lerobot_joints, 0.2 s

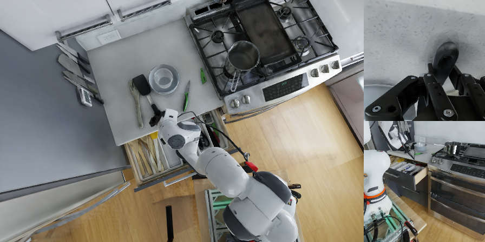R joints 56 25 -20 -116 -39 179 56, 561 478 16, 59 27 -76, -41 91 0, 28. Camera 314 361 1017, 18 -1 -98, -11 -99 -1
{"j1.pos": 56.4, "j2.pos": 25.2, "j3.pos": -20.2, "j4.pos": -115.9, "j5.pos": -39.2, "j6.pos": 179.5, "j7.pos": 55.6, "grip.pos": 32}

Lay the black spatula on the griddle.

{"j1.pos": 52.0, "j2.pos": 19.2, "j3.pos": -14.4, "j4.pos": -116.9, "j5.pos": -36.5, "j6.pos": 174.4, "j7.pos": 50.8, "grip.pos": 0}
